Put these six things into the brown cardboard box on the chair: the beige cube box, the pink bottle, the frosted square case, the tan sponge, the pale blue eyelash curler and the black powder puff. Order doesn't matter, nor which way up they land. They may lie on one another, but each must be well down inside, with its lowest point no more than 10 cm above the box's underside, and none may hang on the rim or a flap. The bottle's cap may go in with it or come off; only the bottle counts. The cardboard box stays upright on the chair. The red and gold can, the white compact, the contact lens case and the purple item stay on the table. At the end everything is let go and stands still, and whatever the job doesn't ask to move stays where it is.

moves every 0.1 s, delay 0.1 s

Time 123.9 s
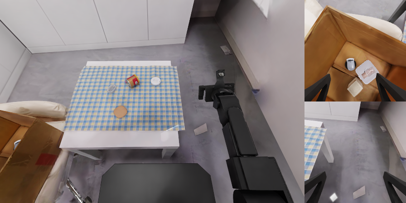C560 R574637345509554584599486499099e579610228 L352620286479585549596508528083e380560190

L570474534502520502500
L574485533500522502500
L574490532498522502500
L572488532499523503500
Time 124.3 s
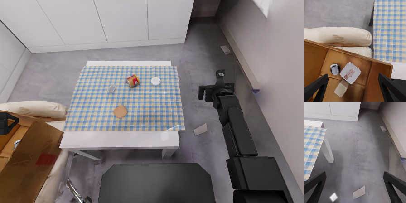C560 R574637345509554584599486499099e579610228 L377614295489585551599510505087e379561194

L572491531500523502500
L572494528499522501500e498515540
L570500527498522501500e503521544
L570505528499521500500
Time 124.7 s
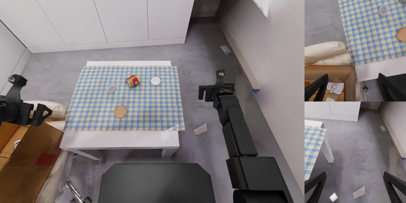C560 R574637345509554584599486499099e579610228 L404613306501587549596512476087e378565208

L570520523496520499500
L569528522494519498500
L559537521491517500500
L552543520489515501500
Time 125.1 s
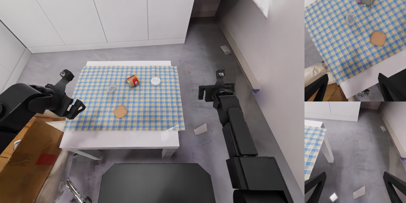C560 R574637345509554584599486499099e579610228 L431620314514590542585510448087e384576227

L544547517486513503500
L539548515485511505500
L531543514488508505500
L528539512490506504500
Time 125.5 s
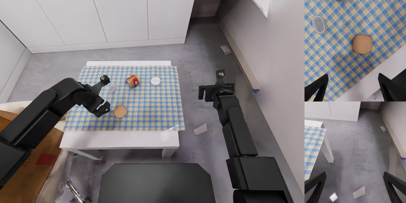C560 R574637345509554584599486499099e579610228 L450636320516596523573504432087e396585245

L520533508492505503500e519504529
L517528508494504502500e515501525
L509520505497502502500
L508516504498501501500
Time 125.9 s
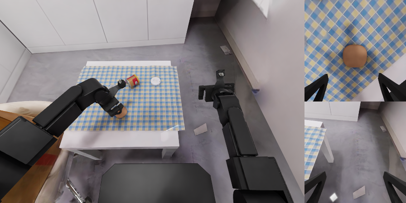C560 R574637345509554584599486499099e579610228 L459647324514598513568501426087e404588256

L505510501
L500504502
L498500502
L498501501
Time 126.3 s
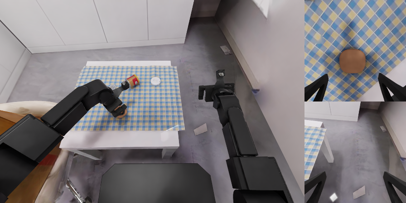C560 R574637345509554584599486499099e579610228 L461651324513598511567499426087e406589258

L498501501
L497501501
L498501501
L498501501
L498501501
L498501501
L498501501
L498501501
L498501501
L498501501
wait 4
L500507500500501500500
L501513501500503500500
L502522500499504500500
L504527501499504500500
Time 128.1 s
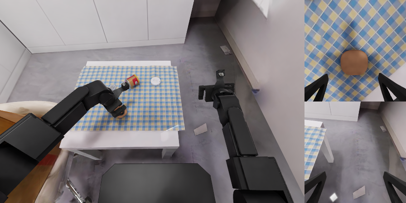C560 R574637345509554584599486499099e579610228 L460653325514598512565500424087e407588258

L506527499
L506524499
L505518499
L504513499
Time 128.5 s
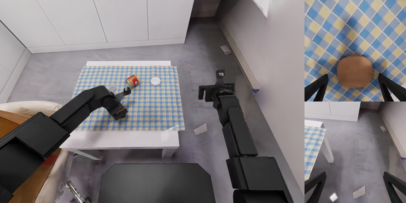C560 R574637345509554584599486499099e579610228 L460662325514598511563500422087e409589260

L505507500
L505504499
L506501500
L506501500
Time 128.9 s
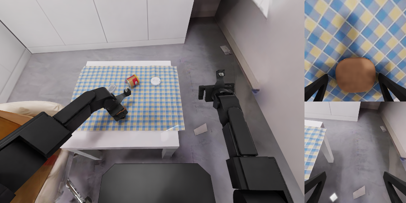C560 R574637345509554584599486499099e579610228 L460665325513599511563500422087e410590261

L506501500
L506501500
L506501499
L506501500
L505501499
L504501500
L504501499
L504501500
L504501499
L504501499
L504501500
L504501499
L504501500
L504501499
L504501499
L504501499
L504501499
L504501499
L503501499
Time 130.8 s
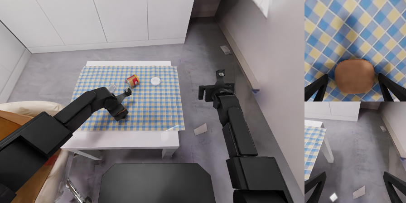C560 R574637345509554584599486499099e579610228 L461665325514598511563500422087e411590261

L502501499
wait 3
L501502500
L500502500500500500495
L501502500500500500495
L500502500500500500492
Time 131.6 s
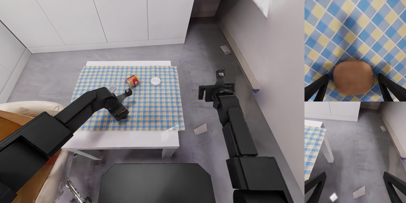C560 R574637345509554584599486499099e579610228 L462665325514598511563500422084e411590261

L500502500500500500492
L499502500500500500492
L499502500500500500492
L499502499500500500492
